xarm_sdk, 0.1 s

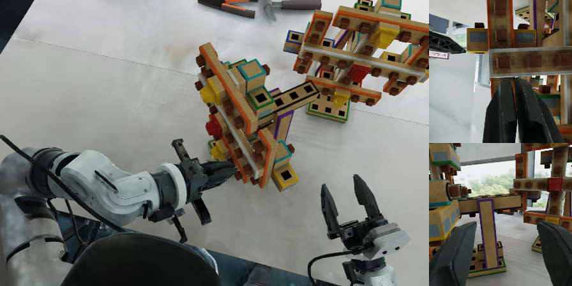R 268 -206 178, 85 48 20, 50 -86 -5, 55. L 238 -21 223, 56 -68 -47, 75 66 -7, 3. Camera 90 -33 687, 37 9 -92, 24 -97 0
right.set_servo_cartesian([267.8, -206.1, 178.1, -15.0, -78.2, -135.1])
right.set_gripper_position(566)
left.set_servo_cartesian([238.2, -21.2, 222.7, -172.0, 61.8, 138.6])
left.set_gripper_position(32)

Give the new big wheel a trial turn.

right.set_servo_cartesian([277.9, -231.3, 170.1, -49.8, -86.0, -104.6])
right.set_gripper_position(576)
left.set_servo_cartesian([238.2, -15.5, 229.3, -150.3, 61.1, 159.6])
left.set_gripper_position(18)
